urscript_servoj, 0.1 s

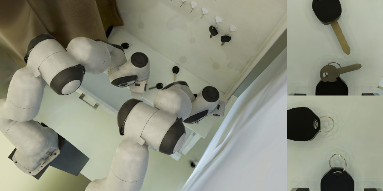R joints 16 34 -18 -128 28 159 -2, 524 -280 174, 0 0 -100, 36 -93 0, 53. L joints -10 32 -11 -130 17 160 75, 481 28 181, 0 0 -100, -90 -43 0, 52. Camera 45 -295 1781, 24 16 -96, 57 -82 0
servoj([0.2843, 0.6002, -0.3193, -2.2356, 0.4895, 2.7669, -0.0265]) # right
rq_move(83) # right
servoj([-0.1667, 0.5532, -0.1947, -2.2685, 0.2982, 2.7967, 1.3048]) # left
rq_move(84) # left

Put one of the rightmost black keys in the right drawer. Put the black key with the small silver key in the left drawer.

servoj([0.2654, 0.6214, -0.2995, -2.2209, 0.5025, 2.7773, -0.0378]) # right
rq_move(84) # right
servoj([-0.1830, 0.5926, -0.1730, -2.2470, 0.3150, 2.8194, 1.2906]) # left
rq_move(82) # left
